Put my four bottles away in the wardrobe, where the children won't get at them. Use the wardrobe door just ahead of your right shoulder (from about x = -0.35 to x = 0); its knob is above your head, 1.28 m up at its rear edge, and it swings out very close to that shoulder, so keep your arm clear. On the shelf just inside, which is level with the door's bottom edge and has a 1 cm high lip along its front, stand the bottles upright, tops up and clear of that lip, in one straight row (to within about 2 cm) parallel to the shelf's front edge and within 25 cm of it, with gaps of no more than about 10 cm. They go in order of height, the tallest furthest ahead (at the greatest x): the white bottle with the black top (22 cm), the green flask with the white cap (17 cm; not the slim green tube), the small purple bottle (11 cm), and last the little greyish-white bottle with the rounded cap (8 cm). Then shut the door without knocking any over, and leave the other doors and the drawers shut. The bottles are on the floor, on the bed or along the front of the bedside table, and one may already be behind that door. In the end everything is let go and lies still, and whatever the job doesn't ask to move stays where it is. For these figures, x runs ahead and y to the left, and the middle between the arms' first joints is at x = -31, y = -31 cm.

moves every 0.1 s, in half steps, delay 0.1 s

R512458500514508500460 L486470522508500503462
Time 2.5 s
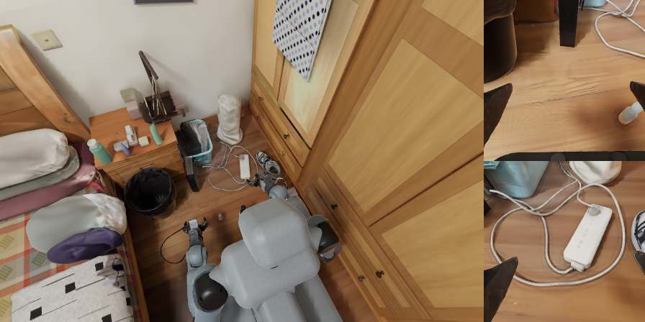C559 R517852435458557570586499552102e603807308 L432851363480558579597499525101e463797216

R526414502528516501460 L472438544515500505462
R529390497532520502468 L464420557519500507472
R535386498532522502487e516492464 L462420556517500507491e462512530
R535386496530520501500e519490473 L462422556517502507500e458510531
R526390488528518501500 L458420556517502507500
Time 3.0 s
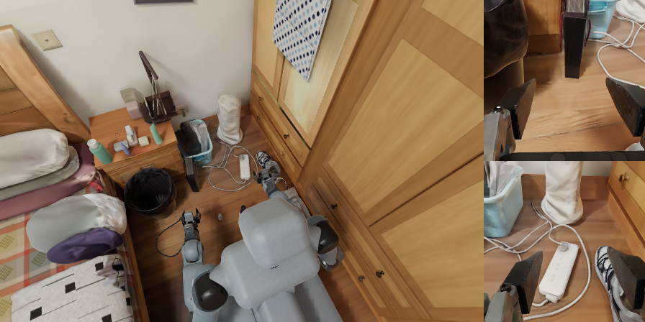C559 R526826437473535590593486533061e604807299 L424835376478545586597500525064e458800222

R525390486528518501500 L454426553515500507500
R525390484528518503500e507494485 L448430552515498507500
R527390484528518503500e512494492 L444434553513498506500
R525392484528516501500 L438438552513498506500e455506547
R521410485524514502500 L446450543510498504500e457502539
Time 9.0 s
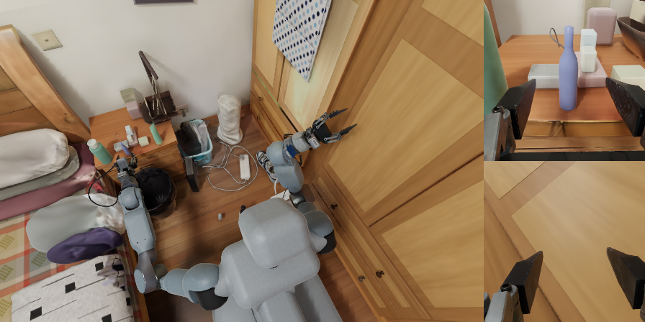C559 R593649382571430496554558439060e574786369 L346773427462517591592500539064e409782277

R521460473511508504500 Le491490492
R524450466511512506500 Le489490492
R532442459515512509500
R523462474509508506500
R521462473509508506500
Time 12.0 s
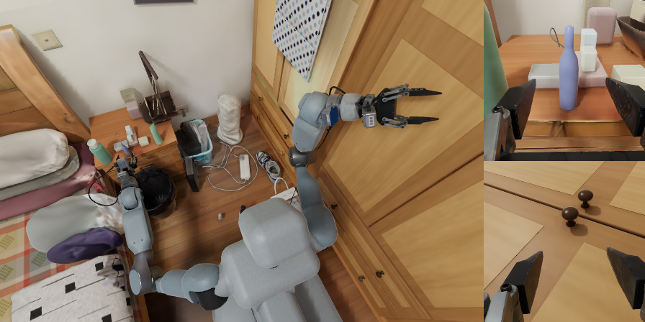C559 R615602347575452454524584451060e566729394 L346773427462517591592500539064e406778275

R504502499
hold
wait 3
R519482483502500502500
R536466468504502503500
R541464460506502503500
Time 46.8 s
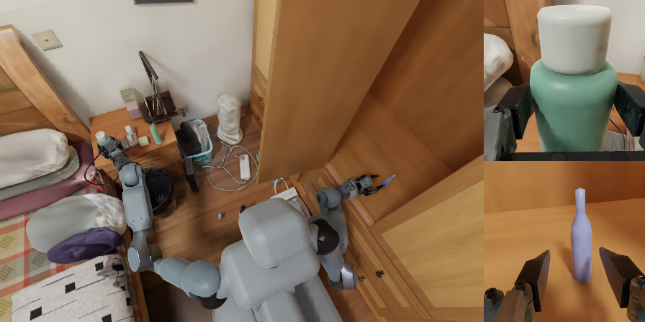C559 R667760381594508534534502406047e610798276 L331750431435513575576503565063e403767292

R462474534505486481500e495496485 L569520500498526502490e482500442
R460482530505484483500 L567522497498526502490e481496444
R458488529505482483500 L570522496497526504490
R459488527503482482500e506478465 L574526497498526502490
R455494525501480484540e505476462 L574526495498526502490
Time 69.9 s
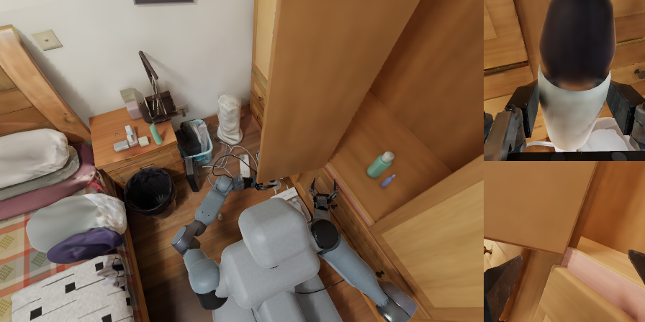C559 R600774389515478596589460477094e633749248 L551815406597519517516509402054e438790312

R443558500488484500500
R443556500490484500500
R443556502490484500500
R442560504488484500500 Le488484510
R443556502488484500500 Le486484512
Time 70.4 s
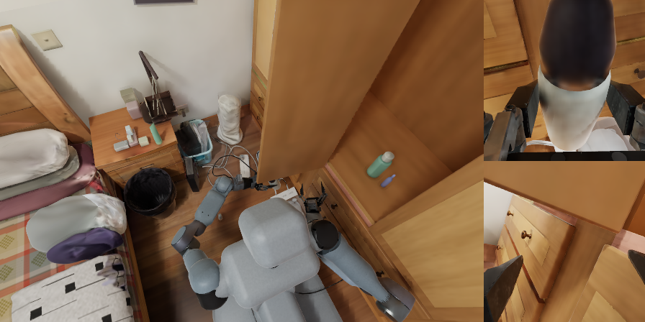C559 R587787391501487599590457493094e635752253 L551815406597518517516508402054e438790312

R443556502488484500500
R442558504487484502500
R444556507487484502500
R444556507489484502500
R442556506489484502500
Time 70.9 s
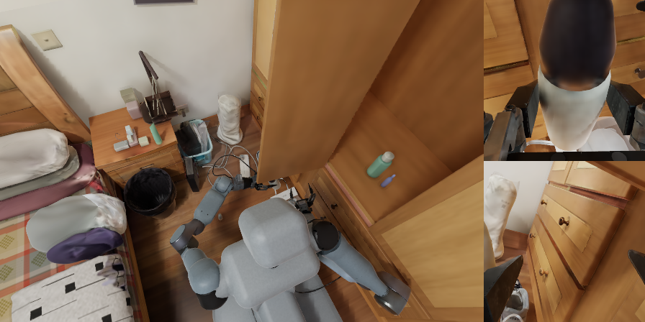C559 R574800393488496599590458509094e637758259 L550815406597519517516509402054e436788313

R444558505487484502500 Le490486508
R444556507487484504500 Le488486510
R444556507487484504500
R446550505489486502500
R465534500494490501500
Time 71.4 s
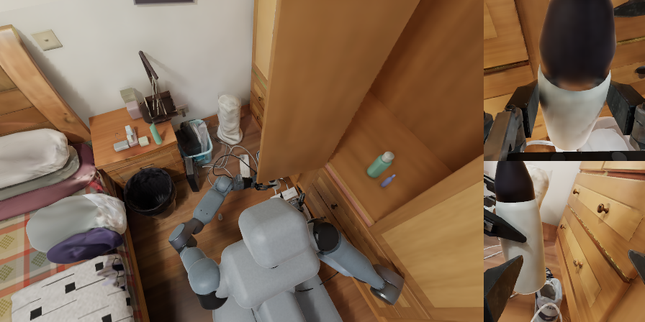C559 R561812395475505597589461524094e638765266 L550815406597519517516509402054e435786314

R470530499493492503500
R470530499491490503500
R470528499493490503500
R474524500496492501500e495514507 Le492488509
R476522498496494501500 Le490486508
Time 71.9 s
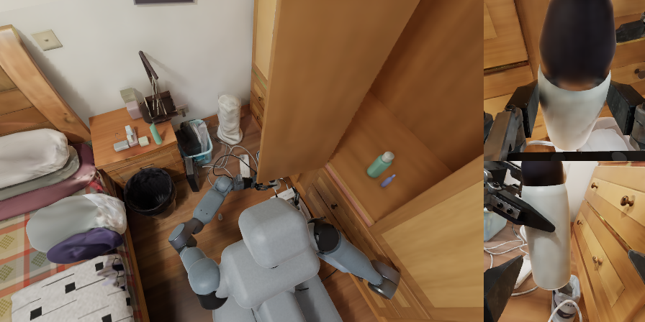C559 R556818396469508595587463532094e639768270 L550815406597518517516508402054e435786314

R482518497496496501500
R483518495496496501500
R483518495496496501500
R483518495496496501500
R483516495496496501500
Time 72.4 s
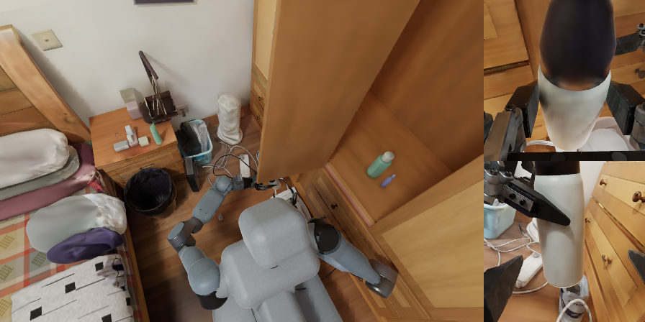C559 R553821397467510594586464535094e638771271 L550815406597519517516509402054e434785315

R487512494
R491506492
R491506492
R491506492
R491506492
R493506493
R495504495
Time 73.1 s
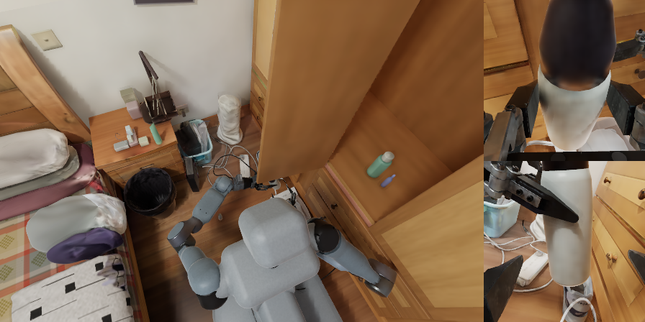C559 R552822397466511593586464536094e638771272 L550815406597519517516509402054e434785315

R496502497
hold
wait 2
R487502526
R474504554
R470500566
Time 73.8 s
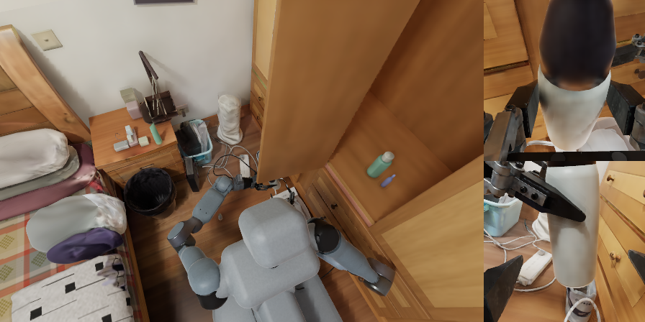C559 R549823401465512593586465537094e636774274 L550815406597519517516509402054e434785315

R476502555
R484504544
R494502525500500500460
R499500508500500500460
R500502500500500500460
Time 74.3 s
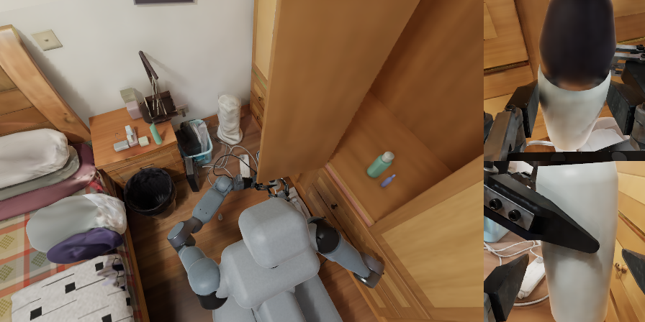C559 R545823410465511593586465537075e633782280 L550815406597519517516509402054e434785315

R502500500500500500460
R500500500500500500460
R500500500500500500460
R500500500500500500460
L500500500500500500522
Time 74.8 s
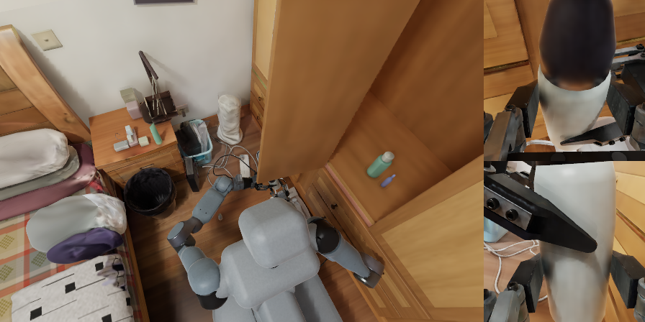C559 R545823410465511593586465536054e633782280 L550815406597519517516509402054e433784315

L500500500500500500522
L477494494500500500519e478486498
L455490490500502500506e463482490
R523496482507504497490 L437500489
R545494461513508494490 L437502487500498502500
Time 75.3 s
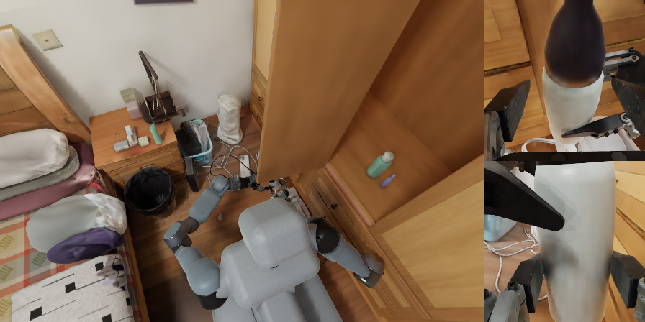C559 R546823409465510593586464536054e633781279 L545813405597518517515509402074e429782313

R553502454511510494490 L439506487
R556496459511512494490 L444518484498496502500
R562486460513512494490 L444530482495494503500
R559484464513510494490 L448536483495494503500
R558476469513512494490 L450536485495494503500
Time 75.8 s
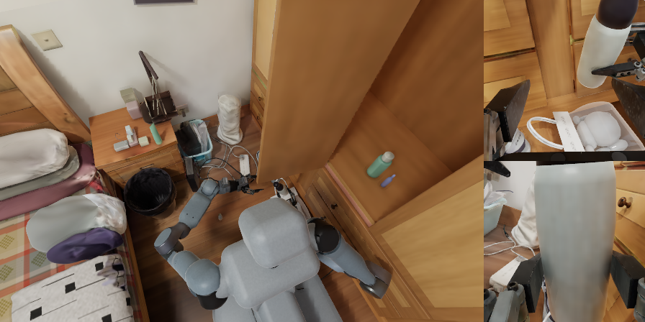C559 R559821397474500597587456523054e634774269 L529816402596520520519509402074e421781305

R560464472515514496490 L452542484495494503500
R558458471514514498490 L450544483495492503500
R554450479513514498490 L454546484493492503500
R551442485512516500490 L454548482493492503500
R551434488514516500490 L454548484495492505500e492512464
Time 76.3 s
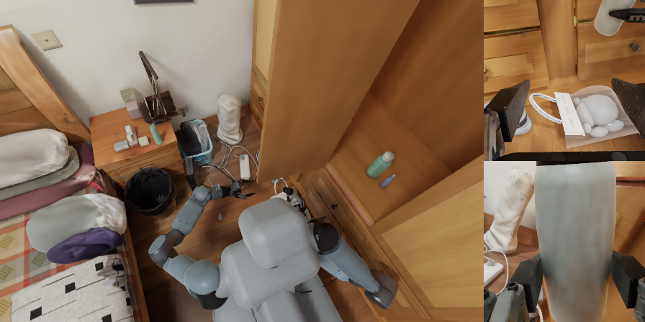C559 R572811390486490599588453508054e634767261 L518825399594522525525506403074e416781298

R532458493510510500490 L469536489495494503500
R531456497510508502490 L472532487496496501493
R539442499512512502490 L464540484495494503493
R545430500514516502490 L450554483493490505495
R528452501508510501490 L470538487495494503500
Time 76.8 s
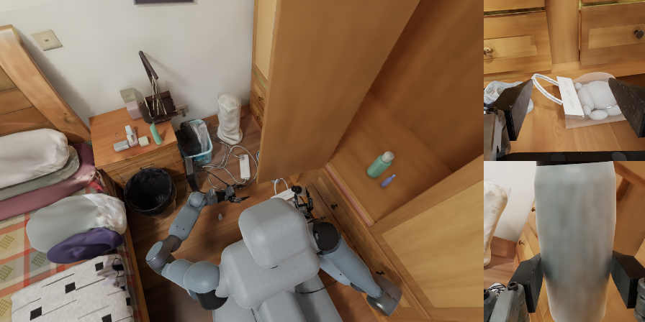C559 R581799389497481598589455494054e632763256 L509833396592525530530504405068e414783292

R528452503508510501490 L472536487495494503500
R538440503510514502490 L464542486495494505500
R544426504512516502490 L453554480495492505500
R528450503508510501490 L470538487497494504500
R528450505510510502490 L471542483495494505500
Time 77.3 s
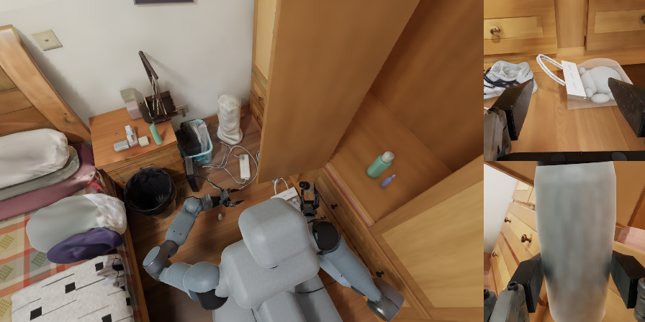C559 R588787389506475597589458483054e630760252 L501841394590528535535503406068e412783287

R537440506510512502490 L464544484495492505500
R543426508511514504490 L455554478493492505500
R528450505508510501490 L471540483495494503500
R530452505508510501490 L471540483495494503500
R539442509510514504490 L465546480495492505500
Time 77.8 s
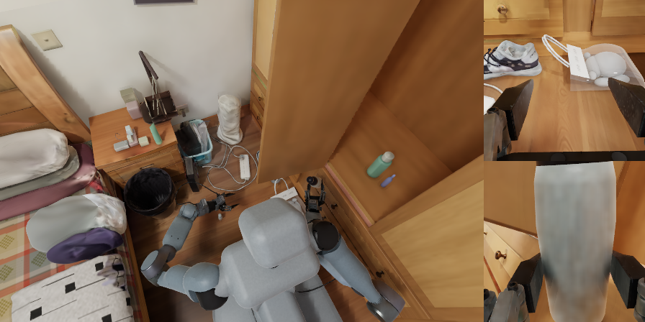C559 R595775390516470594588462473054e629760250 L494848391587531539540502409068e411783282

R545426510511516504490 L455554478493490507500
R529448507510510504490 L471538481495494503500
R533450508508510503490 L471538481495496503500
R545446512507516505490 L463546479495492505500
R551430513511518504490 L453556478493490507500e501508472
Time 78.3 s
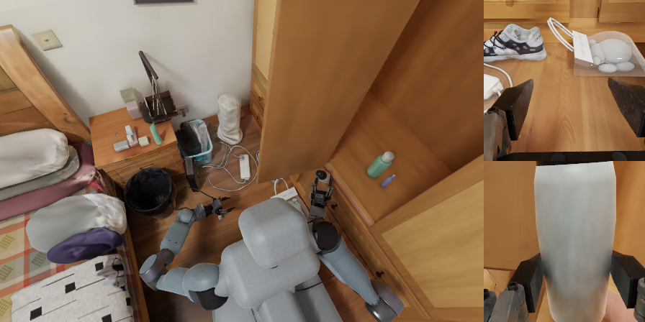C559 R605764392529467590586468460054e628761250 L486856388583535544547501411068e410783279

R531452507510510504490e504510511 L471540481493494505500e503508480
R537458510508510503490e507510516 L471538483495494503500
R551458519505514507490 L461546479495492505500
R557448520507516507490 L452558473493490507500
R559454522505516507490 L456552474495490507500
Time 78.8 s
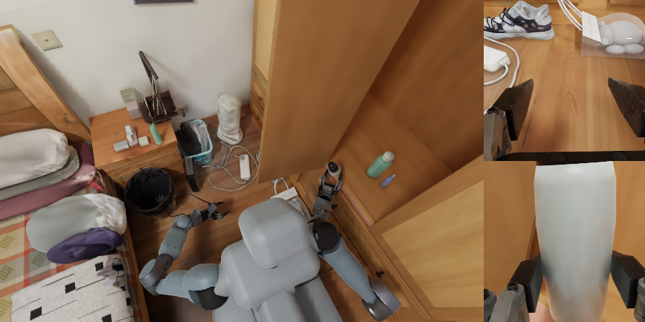C559 R617755396542466584582475449054e628766253 L477866385578539548552500415068e410784274

R562464527502518511490 L460548475495490505500
R558466526504516511490 L464544475493492505500
R558470530502514511490 L465542478495492505500
R563480537500514512490 L467540480495494505500
R559480535500512512490 L470540476495494505500
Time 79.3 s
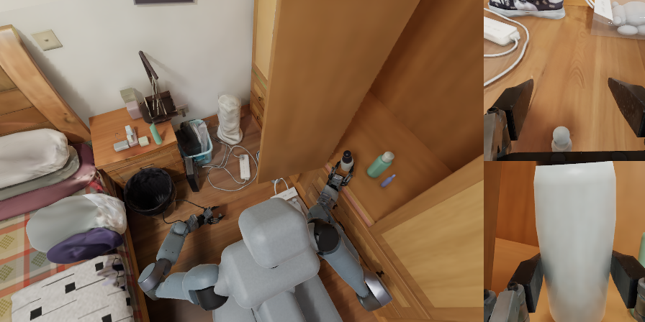C559 R630752403555474579578483440054e627775260 L470873382574543552558500418068e410785271

R559486537497512516490 L473534481495494505500
R560490539495512517490 L475532479495496503500
R557488536497510516490 L477528482495496503500
R559492537495510515490e486544556 L479528482495496503500
R562502539493510519490e489542563 L481526482495496503500
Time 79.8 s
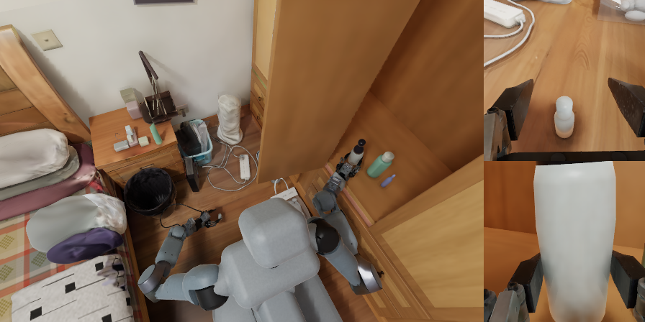C559 R644754413565489575575490434054e626785274 L465879379570545554561500421068e410785269

R561500535495508519490 L480524484497496504500
R558502528495508515490 L482524485
R553506521496508513490 L484522485495496503500
R546506518496508511490e520494536 L488520486495496503500
R538502513497508508490e530482527 L492516486
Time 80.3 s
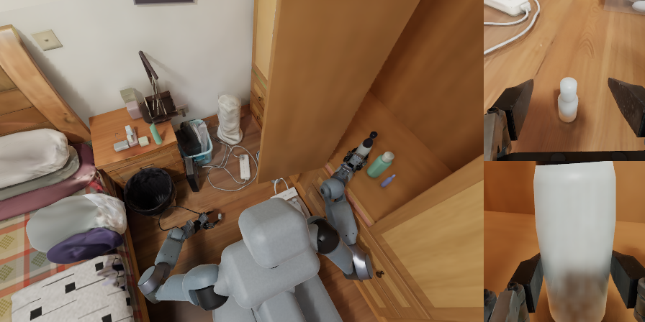C559 R656759422570508571572498430054e626791287 L461883378567548556564500423068e411785268

R533498510497506504490 L492514486
R522498504 L492512488
R516498501502504502490e522480500 L494514489
R512502500e529474497 L492516488498498502500
R510506500 L492516488
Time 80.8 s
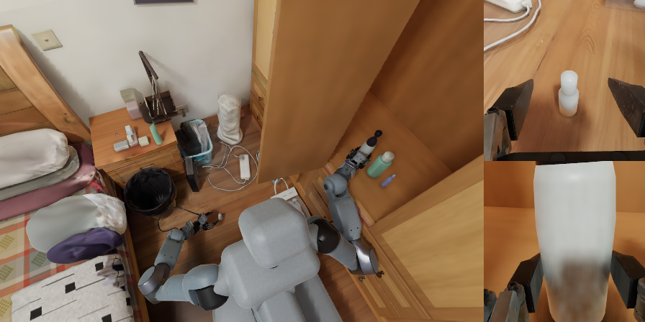C559 R660761424571511569570499428054e630788290 L459884377567548557565500424068e411785268

R508512499498502500490 L492516486
R506512501 L490514488496498501500
R506514501498502502490e514486502 L492516488
R504508501e516484503 L496512489
L496510489
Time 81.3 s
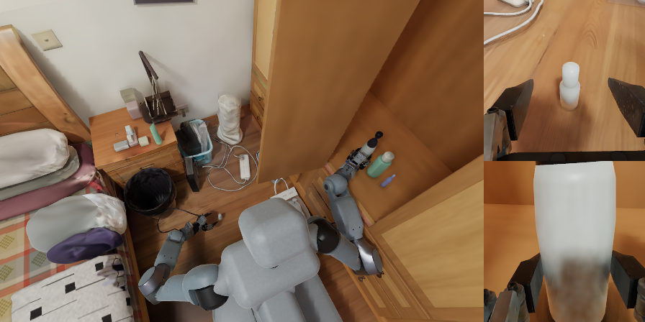C559 R662763424572512568569499427054e633786290 L458886376566549557566500425068e411785267

L497508491
L497508491
L497508491
L499506494
L499504496
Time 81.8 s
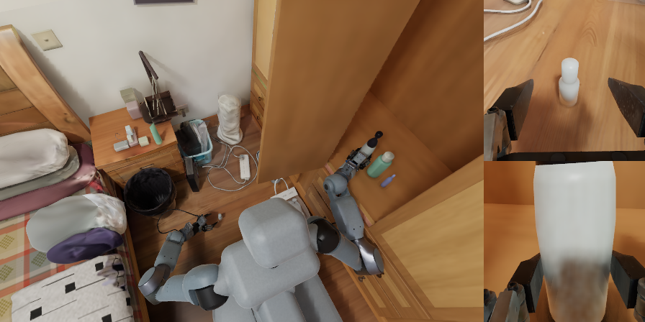C559 R662763424572512568569499427054e634785290 L458886375566549557566499425068e412786268

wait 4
L520518516
L537534531
L548534541
L529524533
L516518525
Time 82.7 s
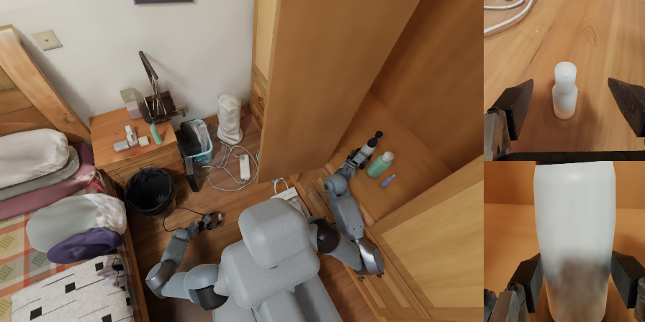C559 R662763424572512568569499427054e634785290 L466893380566549556565499424068e416790273

R500502500500500500521e508490501 L505508515502498502460
R500502500500500500521e510490502 L500500510502500502460
R500500500500500500518 L499496504500500500460
R498496502502500500506 L499496504500500500462
R498496502 L499496504500500500473
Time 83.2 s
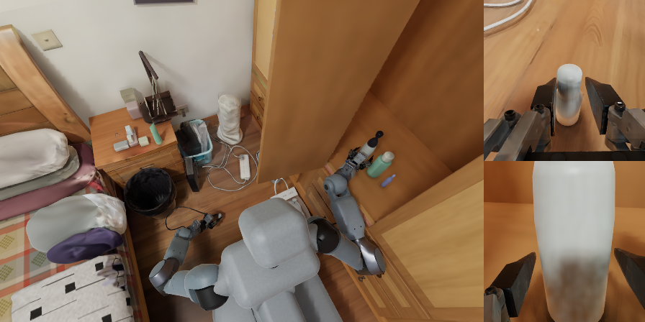C559 R662764424572512568569499427074e635784290 L466895382565550557566499425020e418792275

L499496504500500500481
L499496504502500500481
L499498504502500500481
L500474502
L500452500
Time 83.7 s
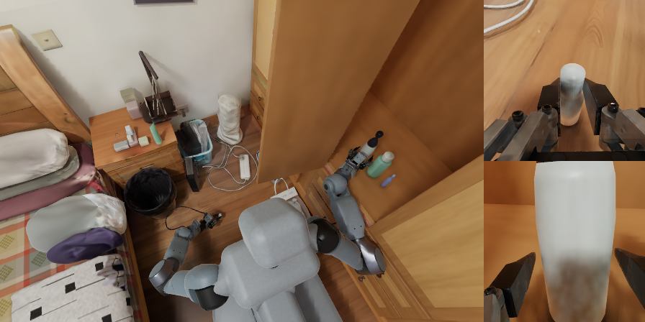C559 R662764424572512568568499427074e635784290 L466893382565550557566500425020e417791274

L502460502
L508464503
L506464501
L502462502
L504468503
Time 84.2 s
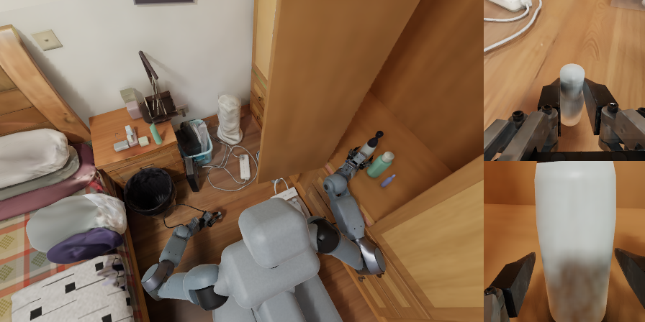C559 R662764424572512568569499427074e635784290 L466884382565550557566500425014e412787270

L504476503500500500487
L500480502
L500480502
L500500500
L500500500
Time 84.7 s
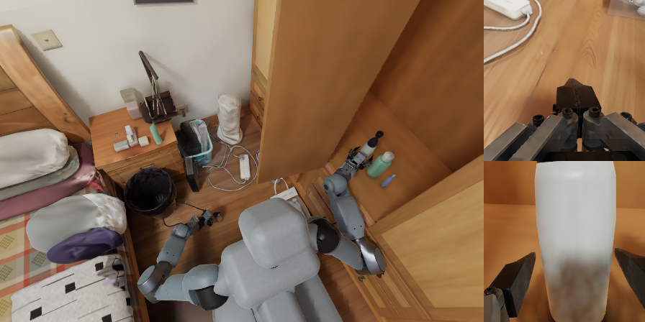C559 R662764424572512568569499427074e635784290 L466879382565550557566500424000e410785268

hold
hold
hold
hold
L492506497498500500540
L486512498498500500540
